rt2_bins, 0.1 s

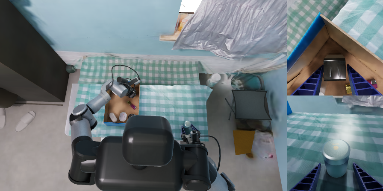R 232 -319 17, 91 24 -35, 25 -97 0, 66. L 467 80 52, 26 -32 -91, -77 -64 1, 50. Camera 27 -12 1341, 30 1 -95, 3 -100 0

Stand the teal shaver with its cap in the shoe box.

0 127 127 128 128 127 128 195 128 128 128 128 128 128 133
